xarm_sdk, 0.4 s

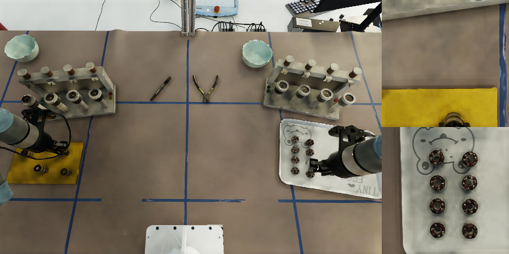R 292 -440 108, 0 0 -100, -19 -98 0, 39. L 380 464 40, 0 0 -100, -2 -100 0, 25. Camera 186 -21 802, 35 0 -93, 0 -100 0
right.set_servo_cartesian([292.2, -439.5, 108.4, 179.8, 0.0, -11.0])
right.set_gripper_position(376)
left.set_servo_cartesian([379.6, 464.0, 40.5, -179.7, 0.1, -1.1])
left.set_gripper_position(241)

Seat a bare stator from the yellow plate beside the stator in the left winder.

right.set_servo_cartesian([292.2, -439.7, 108.3, 179.8, 0.0, -11.1])
right.set_gripper_position(379)
left.set_servo_cartesian([402.8, 467.3, 94.7, -179.8, 0.1, -0.3])
left.set_gripper_position(0)
